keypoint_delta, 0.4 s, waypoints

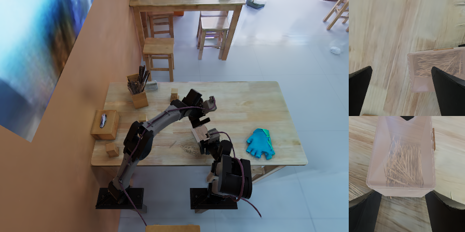R 159 960 413, -39 35 85, 91 2 41, 62. L 128 887 524, 62 75 25, 24 12 -96, 87. Camera 990, -1 86 52, 100 1 0

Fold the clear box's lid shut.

R500500500511500505491500496 L502501501498503502497501502
